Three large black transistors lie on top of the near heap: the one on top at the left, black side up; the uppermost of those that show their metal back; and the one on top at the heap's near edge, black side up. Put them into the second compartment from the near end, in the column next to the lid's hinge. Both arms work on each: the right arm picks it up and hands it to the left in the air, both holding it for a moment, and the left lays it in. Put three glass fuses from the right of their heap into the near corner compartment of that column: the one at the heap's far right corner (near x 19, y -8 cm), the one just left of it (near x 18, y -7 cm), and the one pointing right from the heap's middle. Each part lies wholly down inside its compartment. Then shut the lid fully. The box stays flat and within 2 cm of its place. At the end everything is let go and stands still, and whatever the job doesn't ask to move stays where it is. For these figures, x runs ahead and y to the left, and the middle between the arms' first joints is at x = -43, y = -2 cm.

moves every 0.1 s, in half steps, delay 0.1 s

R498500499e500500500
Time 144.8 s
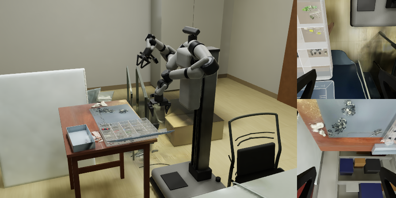C521 R484628758449584480537500407089e548622828 L520682661505600504594494534089e584594624

R497500501498500499500e498500499 L495500496
R490498503496504499500e498502499 L495500496
R483498505493504495500e494502500 L496500499
R478496507491506495500e492504499 L496500499
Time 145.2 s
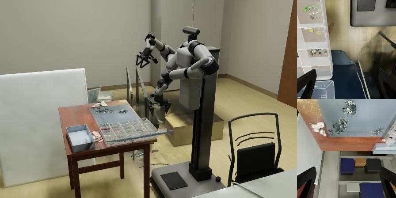C521 R483628759450584480536499407089e547622828 L520682661505600504594494534089e584594624

R472494507489508496500e490506498 L496500499
R467492509486508497500e490506498
R464492510485510494500e488506498
R460492511483512494500e484506498
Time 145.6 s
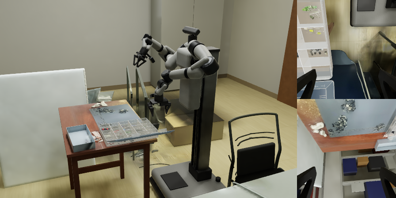C521 R477628761452584476530491405089e545623828 L520682661505600504594494534089e584594624

R455494511483512494500e482506498
R453492512481512493500e480506497
R451494512481512493500e478506496
R449496511480512491500e476506495
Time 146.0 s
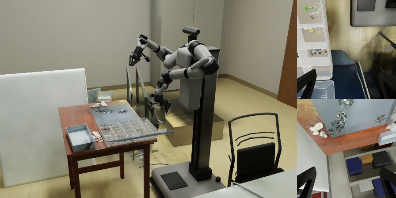C521 R467628764454584471521478405089e541624827 L520682661505600504594494534089e584594624

R448498509480512491500e472506494
R447500506480512491500e473506492
R446502502478510490500e471504492
R445508499479510488500e469502491
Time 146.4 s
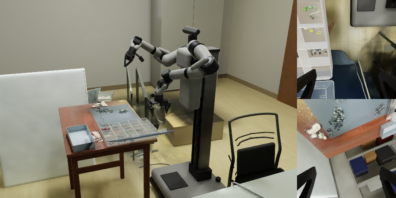C521 R456629766459583464511465407089e535625826 L520682661505600504594494534089e584594624

R447510493481510489500e468502488
R450514486481508487500e467502486
R452516480481508487500e465500485
R454520475484506486500e466496483
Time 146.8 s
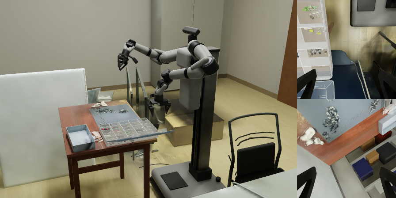C521 R446635765465583456500453412089e529625824 L520682662505600504594494534089e584594624

R459522468486504486500e462494482
R465526462490502486500e463492480
R469526457492502486500e463490478
R474528450492500486500e463486478
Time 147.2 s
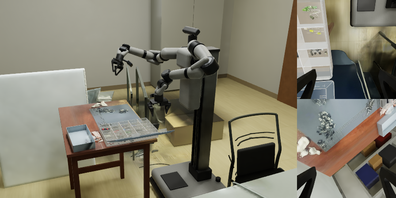C521 R438643759474583451491448415089e521624820 L520682662505600504594494534089e584594624

R480530446494498487500e464484476
R488534445499496487500e467482475
R493534444502496488500e467480475
R497536444504496489500e469478474
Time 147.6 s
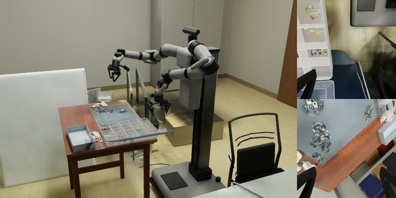C521 R436653749485586450486448415089e514621815 L520682662505600504594494534089e584594624

R505536446505494491500e471476474
R510538450509492493500e474472473
R512538455511492493500e474470473
R515536461513492494500e476470472
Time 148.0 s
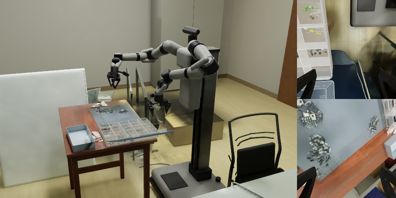C521 R438664739495590456487456411089e509616810 L520682662505600504594494534089e584594624

R518534468514492497500e480470473
R520536475516490497500e483470477
R519536483518490498500e484470475
R516534491519492501500e487470478
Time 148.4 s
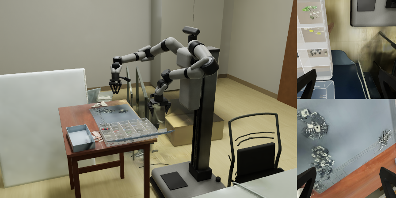C521 R443674735502595468491468406089e505610805 L520682662505600504594494534089e584594624

R514528497518492502500e491470479
R514526503516492502500e492470482
R512524509516492504500e494472483
R510522512516492504500e495474485
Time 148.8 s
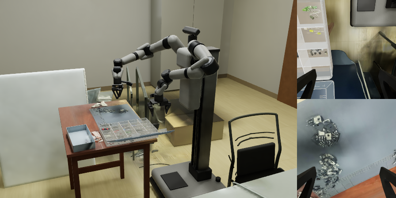C521 R447682736503598482497482402089e503605801 L520682662505600504594494534089e584594624

R508518514516494504500e495478485
R505516515513494505500e497480486
R504512512511494504500e498482489
R501510513509496503500e497486490
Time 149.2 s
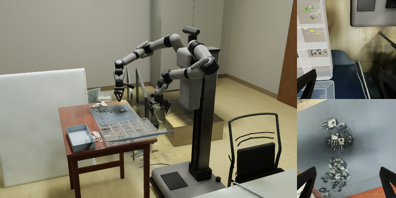C521 R450686741502600494502494400089e502600799 L520682662505600504594494534089e584594624

R499506508508498503500e499488491
R500504504506498502500e498492493
R500502500e500494496
Re499498497
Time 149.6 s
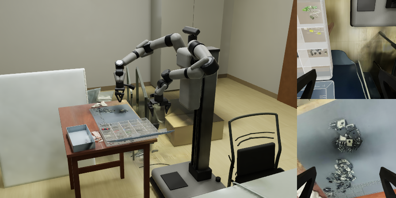C521 R450688743500600500504500400089e502598797 L520682662505600504594494534089e584594624

hold
R501500496
R501500496
R501500496
R501500496
hold
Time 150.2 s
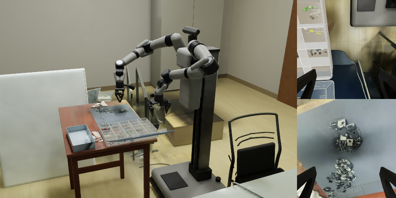C521 R450688743500600500504500400089e502598797 L520682662505600504594494534089e584594624

hold
R501526496500500500460
R500546494500500500460
R504542495501500498460
R503534497501500498470
